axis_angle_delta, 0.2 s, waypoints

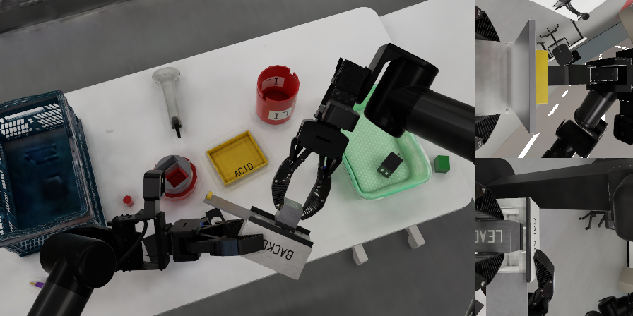R 326 -194 294, -62 62 -48, 66 74 12, 36. L 305 -128 268, -30 -95 10, -45 23 86, 72. Camera 129 -21 1166, 34 -12 -93, -34 -94 0

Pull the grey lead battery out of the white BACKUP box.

right position: 0.8 -0.5 0.7; rotation: 0.62 -0.75 -0.23 0.6; gripper: 0.0
left position: 0.0 0.0 0.0; rotation: 0.94 -0.10 0.32 0.1; gripper: 3.1
